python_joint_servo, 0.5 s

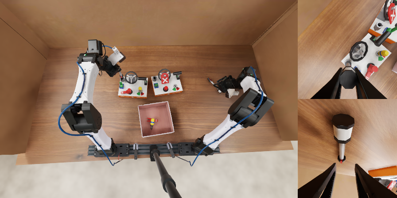R joints -35 124 88 -44 -29 107, 408 -435 54, 41 32 -86, -65 76 -3, 37. L joints 1 110 100 -58 23 48, 448 200 200, 35 -38 -85, -76 -65 -2, 23. Camera 31 33 899, 31 -1 -95, -2 -100 0
right.servo_j([-0.607, 2.161, 1.536, -0.769, -0.513, 1.861])
right.gripper.move(0.037)
left.servo_j([0.025, 1.922, 1.749, -1.020, 0.393, 0.829])
left.gripper.move(0.023)

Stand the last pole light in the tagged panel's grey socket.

right.servo_j([-0.632, 2.192, 1.561, -0.768, -0.494, 1.917])
left.gripper.move(0.000)
